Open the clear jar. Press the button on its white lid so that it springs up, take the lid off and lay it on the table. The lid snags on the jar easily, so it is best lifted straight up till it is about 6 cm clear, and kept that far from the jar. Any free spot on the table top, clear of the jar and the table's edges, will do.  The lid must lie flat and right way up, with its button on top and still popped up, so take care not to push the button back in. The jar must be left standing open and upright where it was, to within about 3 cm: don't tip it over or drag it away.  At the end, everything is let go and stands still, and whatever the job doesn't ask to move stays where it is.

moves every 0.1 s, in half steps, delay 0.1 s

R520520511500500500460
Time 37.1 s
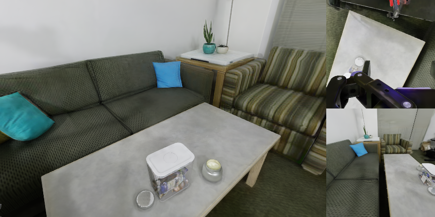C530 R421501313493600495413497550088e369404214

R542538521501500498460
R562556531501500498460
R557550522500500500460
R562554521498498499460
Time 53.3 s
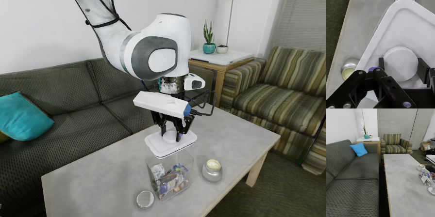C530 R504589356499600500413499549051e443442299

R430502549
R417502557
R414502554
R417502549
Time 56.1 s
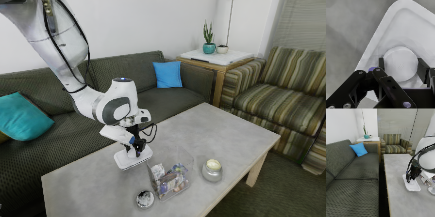C530 R463636384500600499412500548051e427483319

R503542505
R503538502
R503536502
R503536500
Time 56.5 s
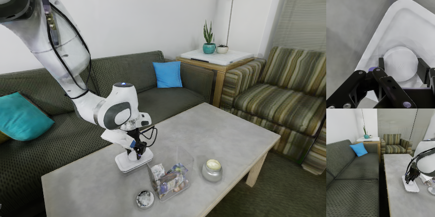C530 R463641385500600499412500548051e427488318

R503534500
R501528498
R501522498
R500518497
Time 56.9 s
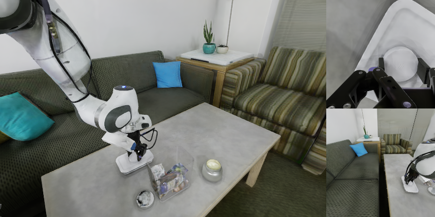C530 R464643385500600500412500548051e427491318

R501514496
R499514494
R499512494
R499512494
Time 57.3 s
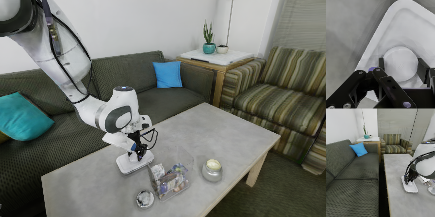C530 R464644386501600500413500548051e427492318

R499510494
R499510494
R499510494
R498508496
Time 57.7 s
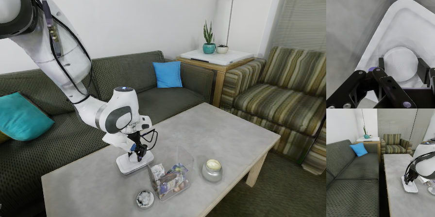C530 R464644385500600500413500550051e427493318

R498506496
R498506496
R498506496499500502524
R498506496499500502524
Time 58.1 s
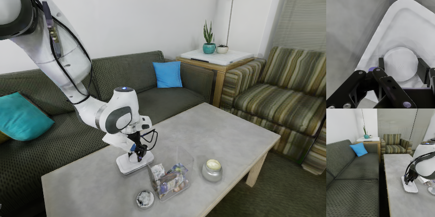C530 R464645385500600500413500550051e426493317

R498506496499500502524
R500502497502500501516
R502496501502500501507
R500494500
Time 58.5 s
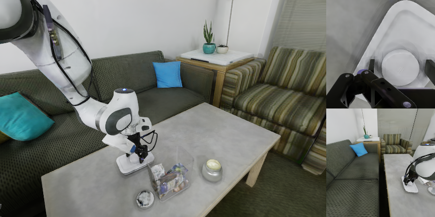C530 R464646385500600499413501550075e426494317

R499496502
R499496502
R499496502
R499496502
R499496502
R497496500
R497460500500498500513
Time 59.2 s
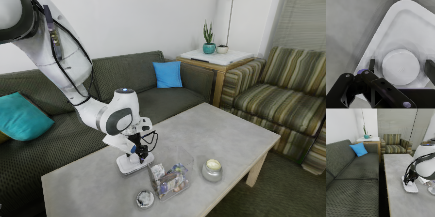C530 R464646385500600500414500550075e427494317

R497424500500498500513
R496376499500498500510
R494342495
R490368487
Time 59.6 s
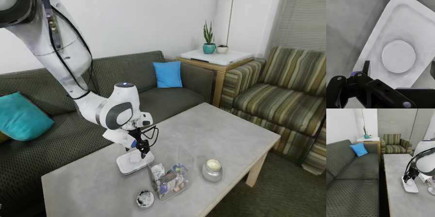C530 R465638387500600501414500550088e427487318

R485410478
R482454471
R482486471
R487496477
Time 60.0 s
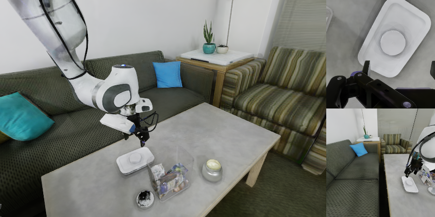C530 R465624387500600501414500550088e428473319

R491498485
R497492495
R499490502
R499490504
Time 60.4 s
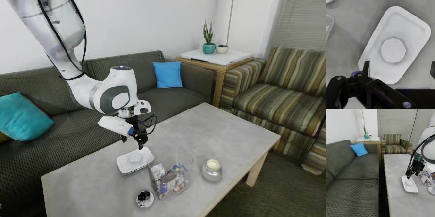C530 R464625384499600499413500550088e428472319

R499494504
hold
hold
R500504500
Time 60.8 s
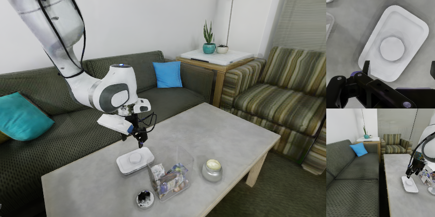C530 R464623385500600500413500550088e428471319

R502504501
R503504500
R504504501
R504504501
R504504501
R504504501
R504504501
R502504501
R502504501
R500504503
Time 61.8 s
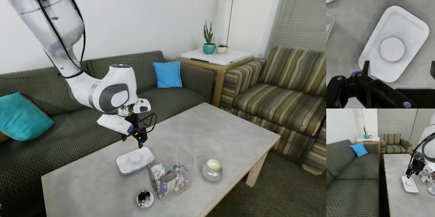C530 R464624385500600500413500549088e428471319

R500504503
hold
hold
hold
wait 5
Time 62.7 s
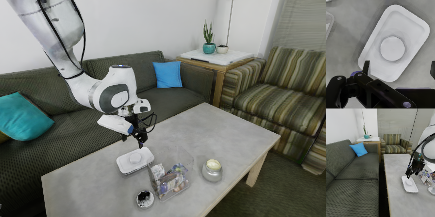C530 R464624385500600500413500549088e427471319

hold
hold
hold
hold
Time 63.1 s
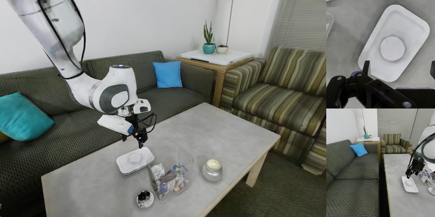C530 R464624385500600500413500549088e427471319

hold
hold
hold
hold
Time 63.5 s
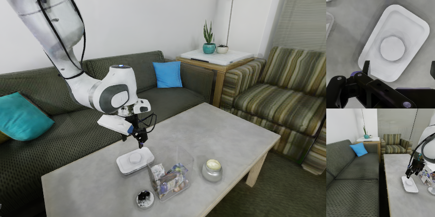C530 R464624385500600500413500550088e427471319

hold
hold
hold
hold
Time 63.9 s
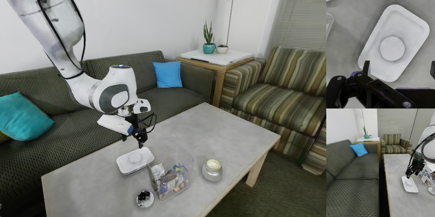C530 R464624385500600500413500550088e427471319

done
